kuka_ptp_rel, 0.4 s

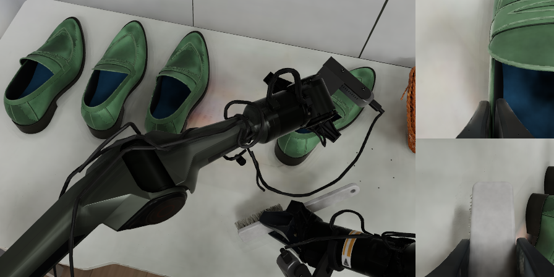R joints 20 113 -25 -57 -55 -82, 241 -60 69, 24 82 -52, 21 48 85, 31. L joints -45 150 -135 28 58 -24, 478 -74 81, 51 -3 -86, -46 -85 -25, 4. Camera 11 -3 763, 47 11 -88, 23 -97 0

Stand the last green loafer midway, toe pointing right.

R: GRIP(0.0)
L: PTP_REL {A1 0.10, A2 -0.35, A3 0.16, A4 -0.40, A5 0.36, A6 0.47}
L: GRIP(0.0)
